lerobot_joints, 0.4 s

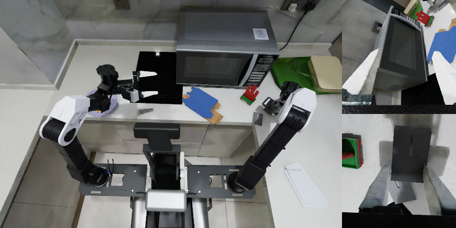R joints -31 124 -72 18 3 13, 365 -528 48, 34 -13 -93, -66 -74 -14, 49. L joints -20 104 -52 -44 -57 66, 329 67 294, 23 -97 -12, -47 0 -88, 77. Camera -147 -36 888, 49 3 -87, 4 -100 -2
{"right_j1.pos": -30.8, "right_j2.pos": 123.7, "right_j3.pos": -71.7, "right_j4.pos": 18.1, "right_j5.pos": 2.9, "right_j6.pos": 13.3, "right_grip.pos": 49, "left_j1.pos": -19.6, "left_j2.pos": 103.8, "left_j3.pos": -52.3, "left_j4.pos": -44.1, "left_j5.pos": -57.1, "left_j6.pos": 66.2, "left_grip.pos": 76}

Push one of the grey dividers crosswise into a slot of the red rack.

{"right_j1.pos": -31.7, "right_j2.pos": 124.5, "right_j3.pos": -86.7, "right_j4.pos": 37.2, "right_j5.pos": 10.1, "right_j6.pos": 26.5, "right_grip.pos": 39, "left_j1.pos": -19.6, "left_j2.pos": 103.8, "left_j3.pos": -52.3, "left_j4.pos": -44.1, "left_j5.pos": -57.1, "left_j6.pos": 66.2, "left_grip.pos": 76}
